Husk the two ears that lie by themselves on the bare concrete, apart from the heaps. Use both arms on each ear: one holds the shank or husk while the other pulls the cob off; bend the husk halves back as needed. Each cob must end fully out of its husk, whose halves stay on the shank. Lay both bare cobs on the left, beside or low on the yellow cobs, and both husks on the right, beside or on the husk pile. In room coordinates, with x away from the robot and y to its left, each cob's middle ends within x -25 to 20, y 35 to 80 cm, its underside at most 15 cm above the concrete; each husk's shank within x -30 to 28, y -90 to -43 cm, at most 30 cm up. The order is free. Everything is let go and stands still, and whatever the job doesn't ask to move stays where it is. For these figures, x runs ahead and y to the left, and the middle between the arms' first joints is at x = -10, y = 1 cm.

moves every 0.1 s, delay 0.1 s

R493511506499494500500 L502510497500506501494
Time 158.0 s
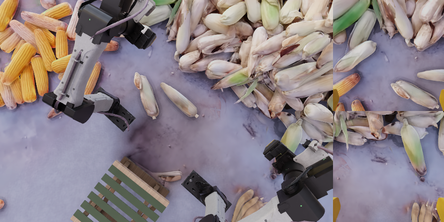C584 R592694238530589535575500434094 L476695343529589535574502433094

R485522512499488500500 L505520494500512502494
R479527516499484499500 L507527491500517503490
R475523517500481498500 L509526488500520502493
R474521518501480497494 L510524486501522502491
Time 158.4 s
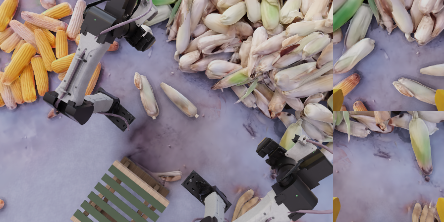C584 R587705241524591534583500444094 L476704342528591530566504425082

R474522519502479498494 L512524485501523501493
R474524519502479499495 L512525485501524501490
R474524519502479499500 L512525485501524501493
R473523519502479499500 L512525485500524501491
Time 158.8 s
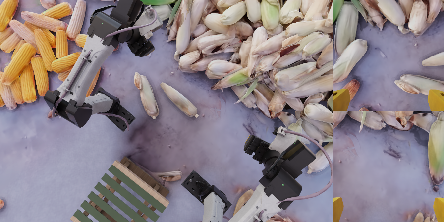C584 R580715247516592537592499461087 L478714339530593523550506413070

R473523519501479499500 L513525485500524501493
R473523519502479499495 L513525485501523501490
R474524519502479499495 L513525485501523501493
R473524519501479499500 L512526485500523501491
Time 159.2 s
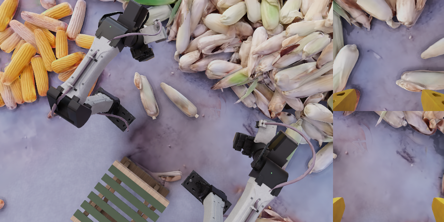C584 R573726252509592538598498481083 L481724336530594516530507405057

R473524519501479500500 L512526486500523501493
R474526519501479500500 L512527486499523501490
R474530519500479501500 L512529486498523501493
R473531519499479501494 L512530486498523502491
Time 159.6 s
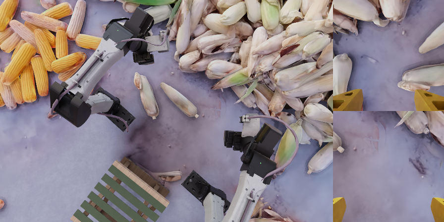C584 R566735258502592538600497502083 L483733333530595510510507401045

R473530519499479501494 L512530485498524502493
R473530519499479501495 L512530485498524502490
R473529518499479501500 L512530486498523501493
R472530518499479502500 L511530486498523501491
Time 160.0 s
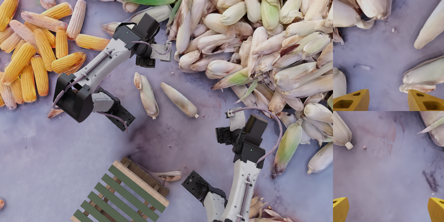C584 R558746264494593535597498522076 L485743330527596503488506401032

R472530518500479502500 L511530485498523501494
R472530518500479502500 L511530484498523502490
R472530517499479502500 L511530484498523502493
R472530516499479502494 L510531485498522502490
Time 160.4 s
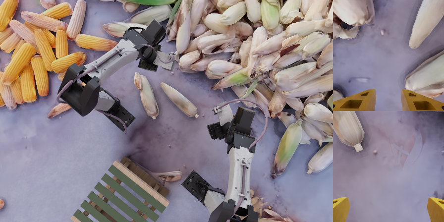C584 R551756269487594532591499541076 L488753327523597496467504406020

R472530516499479502494 L509531485498522502493
R479519511500484502500 L506521488498516501500
R480517511500485502500 L505518489498515501495
R482514514502486502500 L506517490499514501495
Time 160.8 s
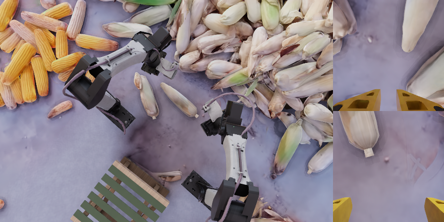C584 R546765272482595526583501556070 L490761324520598492451502413010

R480515516502486502500 L506520489498514501500
R485507514502490502500 L504514490498511501500
R487503515503491501495 L503512492499509501494
R489501518505492501495 L504510493499508500494
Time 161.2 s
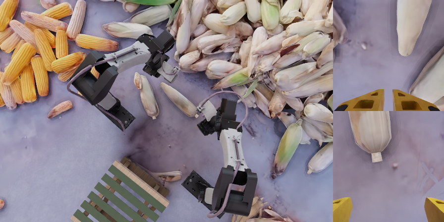C584 R542771272479595521577504564068 L491765323517598489442501418000

R488501520505492502500 L503512493499508501500
R489500518504492502500 L502511493499507501500
R490499518504493502500 L502510493499507501500
R490498519505493502500 L502509493499507501500
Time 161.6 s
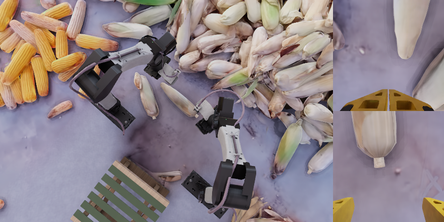C584 R540774274477596519573504568066 L492768322516598488438500422000

R490499519505493502500 L503509493498507501500
R489499518505493502500 L503509494498506501500
R491497516504495502500 L502506495499504500500
R492494515504496502500 L503503496500503499500
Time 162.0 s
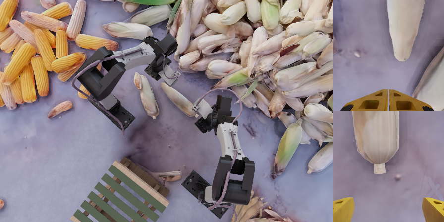C584 R539776275476596518570504571066 L492770321513598486434499425000

R494493515505497502500 L503502496
R494493514504497502500 L502501496
R493493513504497502500 L502501496
R494493513504498502500 L502501496
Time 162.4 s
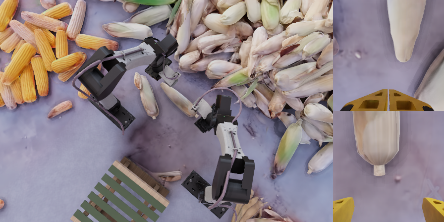C584 R539776276476595519569503572066 L492770321514598487434499425000

R495495510503498502500 L501501496
R497497506 L501501497
R498499504
R499499502
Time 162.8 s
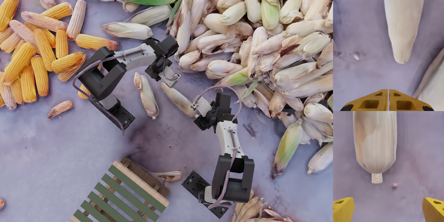C584 R537775278474594520568503573066 L492771320513598487433499426000

hold
hold
hold
R494511500
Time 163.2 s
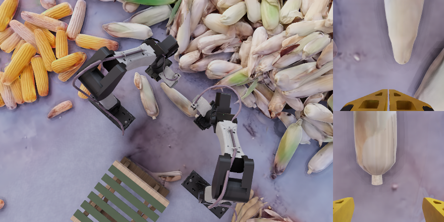C584 R537774279474594521568503573066 L492771320514598486433499426000

R488520499501500500500
R489521493
R490525484495502501500
R492526483495502501500
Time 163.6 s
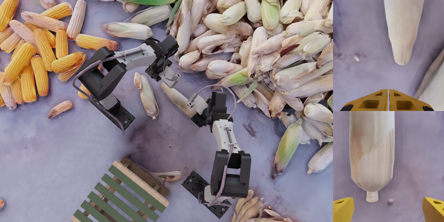C584 R534778282473593525566498575066 L492771320514598486433499426000

R491526484495502501500
R494521483494502501500
R496518484495503501500
R498516486496503501500
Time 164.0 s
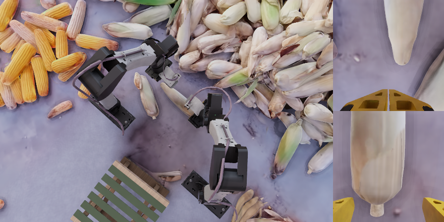C584 R531783282473593525566498576066 L492771320514598486433499426000

R498517485495503500500
R498517485494503500500
R498517486495503500500
R499517487495503500500
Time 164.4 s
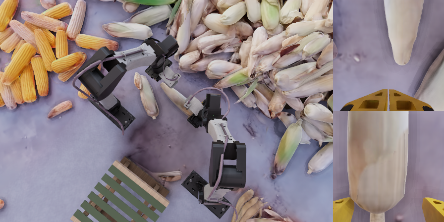C584 R530786282473593525566499575066 L492771320514598486433499426000

R500515486495502500500
R501512486495502500500
R502509487496503499500
R502507488496503499500
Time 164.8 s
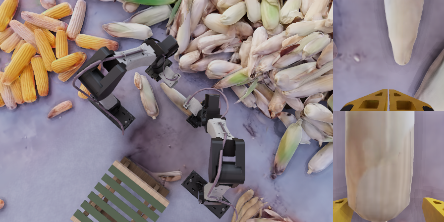C584 R530788282472593525566500575066 L492771320514598486433499426000

R502507487496503499500
R503507487496502499500
R502506489497502499488
R503504493498502499488
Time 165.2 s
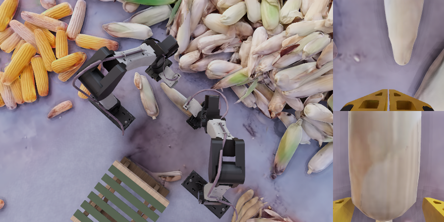C584 R530790280472593523566502575060 L492771320514598486433499426000

R503502497499501499494
R502500499
hold
hold
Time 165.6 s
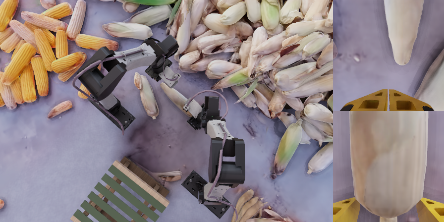C584 R530790279473594522567502574055 L492771320514598486433499426000

R501500500500500500460
R501500500500500500460
R500500500500500500462
R500500500500500500462
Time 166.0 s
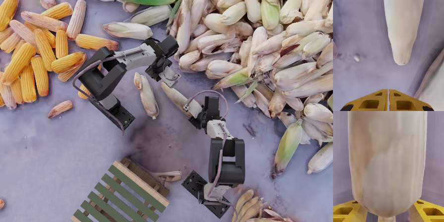C584 R530790279473594522567502574038 L492771320514598486433499426000

R500500500500500500463
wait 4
R503498499496500504490 L507500496500501500500
R506496498492501507490 L514500492
R510495497494501507490 L520501490500502500500
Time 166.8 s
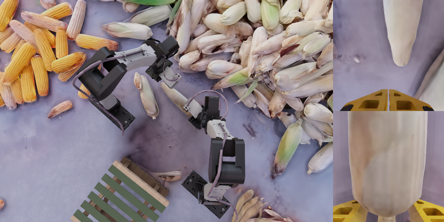C584 R531790277471594518568507573038 L494771318513598486431499428000

R515496499499501505490 L523500492
R518495498502501503490 L527497494
R518496495 L530495496501499498500
R518496491502501501490 L531495497
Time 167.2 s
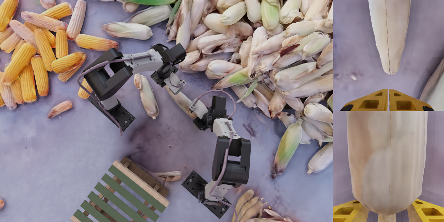C584 R536790275468593516570512571036 L499773313511598484428497430000

R519495490 L530496496
R522495489502501499490 L530496495502499498500
R525494490502501498467 L530495495
R525494490502502498468 L531495496502499498500
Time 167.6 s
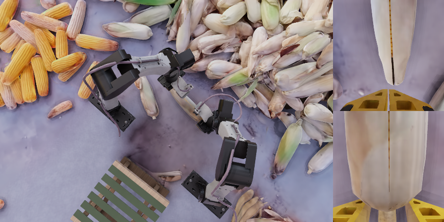C584 R540791271466593516571514569031 L506773309511598484427497432000

R526493491503502497470 L531496496
R526492491503501497471 L530496496502499498500
R526492491503501497472 L529496495
R526492492503501497474 L530496496502499498500
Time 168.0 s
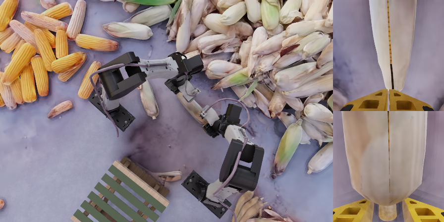C584 R547791267466592517573514567026 L514773305511598483426497433000

R525492492503501497475 L530496495
R518492495503500497476 L523496499
R516491497503499497500 L519499500502499499500
R514491497503499498500 L518502501
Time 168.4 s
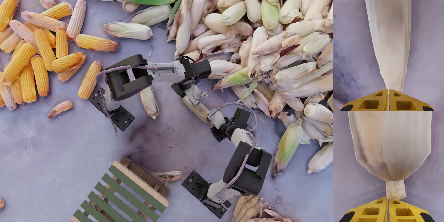C584 R552791264468593518575514565000 L520774303511598483425497434000

R515491497503500498500 L518504501
R500500500500500500500 L500500500500500500500
R500500500 L500500500
hold
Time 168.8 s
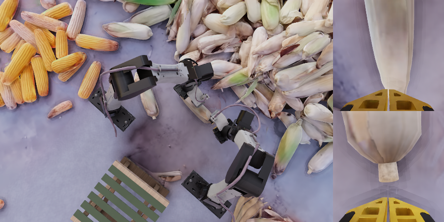C584 R555791263468593518576513564000 L520776301510598483425496435000

L502498502
L501497501
R500497502499497502540 L501497501
R499495505498494504540 L501497502
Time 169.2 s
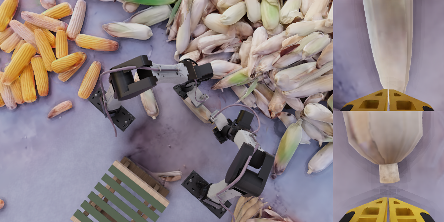C584 R554791262467593516576515564016 L521776301510598483424496435000

R500493511498492505540 L501497501
R502491518501491506525 L502497501
R497493520503493504516 L501497501
R493495521504495503500 L501497501
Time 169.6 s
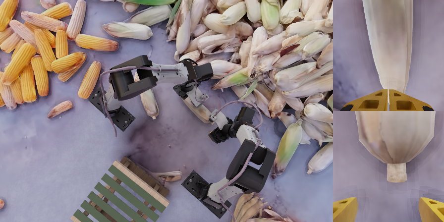C584 R554790263462592509570522568063 L521776301510598483424496435000

R490497519503497502500 L501497501
R488497519503498502500 L502497501
R488497517503499502500 L501498501
R492497515503501502500 L501498501
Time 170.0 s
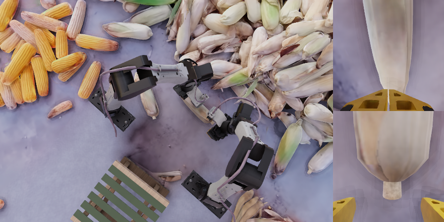C584 R552790265462592508568522570063 L521776301510598483424496435000

R493497515502501503500 L501498501
R493497516502501502500
R491497517503501502500
R491496516503501502500
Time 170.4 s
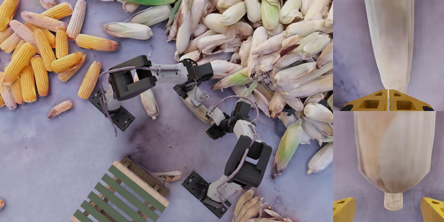C584 R550790267462592507568523570063 L521775301511598483425497434000

R494496515503501502500
R496496514503501502500
R497497513503500502500
R497497512503500502500
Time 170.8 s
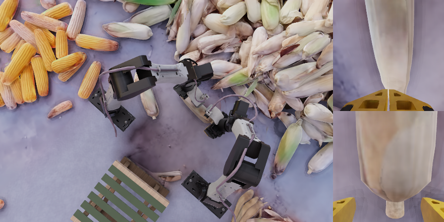C584 R549790267462592508569523569063 L521775301511598483425497434000

R496497512503500502500
R496496512503500502490
R497497510502500502490
R498498506502500501495
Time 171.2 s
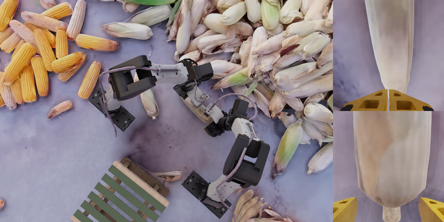C584 R549790270461592509568522570054 L521775301511598483425497434000

R499499502
hold
hold
R500500499500500500460
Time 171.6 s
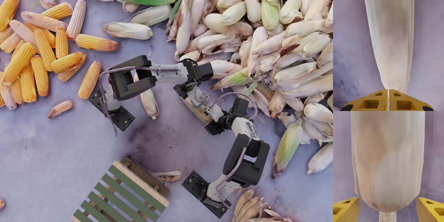C584 R548790271460591510568522570054 L521775301511598483425497434000

R500500499500500500460
R500500499500500500465
R500500499499500500465
R500500499499500500465
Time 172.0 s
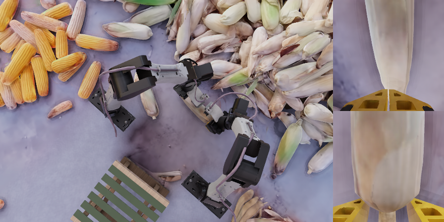C584 R548790271460591510568522570035 L521775301511598483425497434000

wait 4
R501497499 L501501500
R502493499 L502502500
R507492496501501500490 L502502500
R512491493 L503503499
R517491489502502499490 L503504499
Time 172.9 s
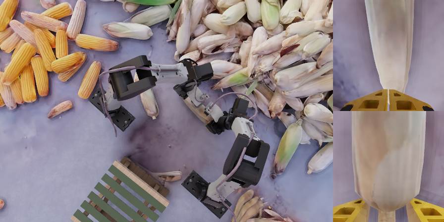C584 R549789270460591510568523569034 L521775301511598483425497434000

R521491486503502497490 L504504499501500500500
R522492484505502494468 L505505499
R520492485507501492470 L505505498501500499500
R517493487508500491470 L504506498
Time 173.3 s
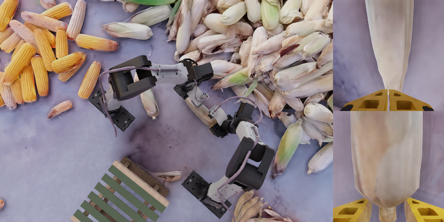C584 R553789266461591512571522567031 L521775301511598483425498434000

R516494489509500489470 L503506497
R515495491509500488490 L501507497
R514495490509501488490 L501507497
R513496491506501490490 L501507497
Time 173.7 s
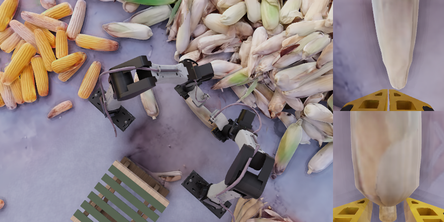C584 R555789264469593522572508569030 L522775301513598484425499433000

R512497491508501487490 L501508497501500501500
R511499493511501484490 L502509497
R510499492510501483490 L500510497
R510500492507502485490 L499510497
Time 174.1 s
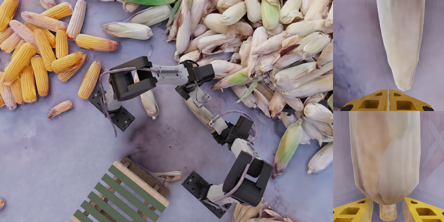C584 R556789263478591534572492569028 L524776301514598485425500433000

R510500493503503488490 L499507498
R511501493500503491490 L499506499
R511501494498503492490 L499505499
R511501494498503493490 L499505499
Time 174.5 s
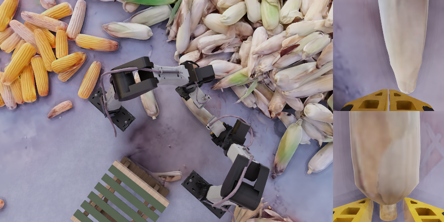C584 R555789263481591538571486569028 L524777301513598485425500433000

R511501494498503493490 L499505499
R511501494498503493490 L499504500
R511501494498503493490 L500502500
R511501494498503494490
